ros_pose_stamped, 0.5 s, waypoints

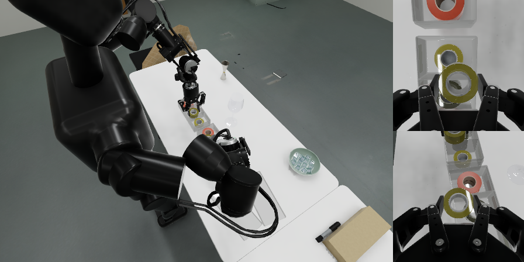R 331 -71 86, 10 66 -74, 99 -15 0, 54. L 349 108 83, 0 -17 -98, -100 2 0, 55. Camera 49 -468 846, 28 50 -82, 88 -48 0
right_pose: {position: {x: 0.3311, y: -0.0710, z: 0.0862}, orientation: {x: -0.709, y: -0.607, z: -0.273, w: 0.234}}
right_gripper: {position: 0.0543}
left_pose: {position: {x: 0.3495, y: 0.1078, z: 0.0833}, orientation: {x: 0.696, y: -0.713, z: 0.062, w: 0.062}}
left_gripper: {position: 0.0547}

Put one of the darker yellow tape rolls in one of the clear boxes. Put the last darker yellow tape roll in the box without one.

right_pose: {position: {x: 0.3692, y: -0.1541, z: 0.0854}, orientation: {x: -0.705, y: -0.613, z: -0.272, w: 0.233}}
right_gripper: {position: 0.0135}
left_pose: {position: {x: 0.3652, y: 0.0761, z: 0.0836}, orientation: {x: 0.693, y: -0.715, z: 0.062, w: 0.062}}
left_gripper: {position: 0.0141}
